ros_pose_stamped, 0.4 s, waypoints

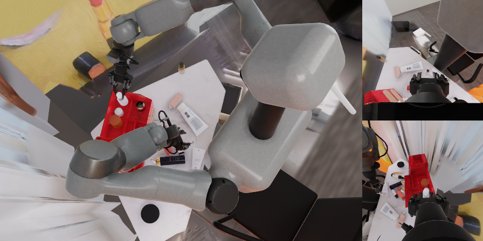R 518 91 280, -13 49 -86, 96 27 0, 29. L 197 56 179, -24 -43 -87, -87 50 0, 51. Camera 59 294 1422, 16 -22 -96, -81 -59 0
right_pose: {position: {x: 0.5176, y: 0.0909, z: 0.2800}, orientation: {x: -0.584, y: -0.768, z: -0.161, w: 0.207}}
right_gripper: {position: 0.0289}
left_pose: {position: {x: 0.1967, y: 0.0560, z: 0.1788}, orientation: {x: 0.485, y: -0.836, z: 0.130, w: 0.221}}
left_gripper: {position: 0.0505}

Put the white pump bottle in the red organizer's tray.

right_pose: {position: {x: 0.5196, y: 0.0892, z: 0.2596}, orientation: {x: -0.586, y: -0.767, z: -0.160, w: 0.208}}
right_gripper: {position: 0.0000}
left_pose: {position: {x: 0.1891, y: 0.0519, z: 0.1535}, orientation: {x: 0.484, y: -0.837, z: 0.129, w: 0.220}}
left_gripper: {position: 0.0503}
